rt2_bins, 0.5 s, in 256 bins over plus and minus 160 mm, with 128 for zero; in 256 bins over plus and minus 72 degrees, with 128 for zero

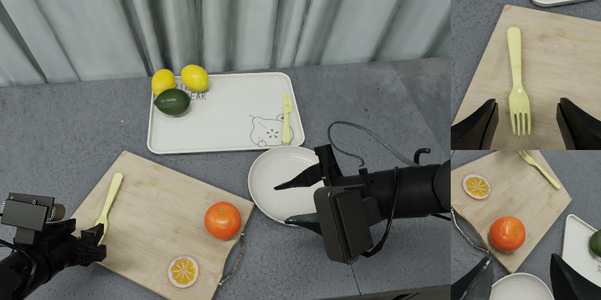R 231 -69 204, 30 72 -63, 79 18 58, 39. L 269 261 89, 71 -23 -67, -28 -96 3, 44. Camera 16 40 638, 59 -5 -81, -8 -100 0

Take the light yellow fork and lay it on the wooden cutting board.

0 128 128 128 128 128 128 158 128 128 128 128 128 128 150
